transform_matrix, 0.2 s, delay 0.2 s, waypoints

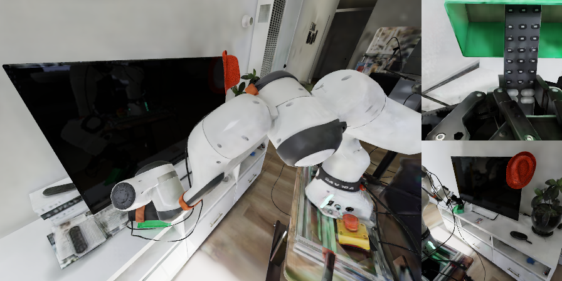R 644 279 92, 38 -57 -73, 83 56 0, 36. Camera 199 598 678, 41 -74 -53, -86 -50 3
matrix: -0.406 0.830 0.382 0.644 0.602 0.557 -0.572 0.279 -0.687 -0.002 -0.726 0.092; gripper: 0.036

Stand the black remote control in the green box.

matrix: -0.414 0.832 0.368 0.644 0.621 0.554 -0.554 0.281 -0.665 -0.001 -0.747 0.085; gripper: 0.000
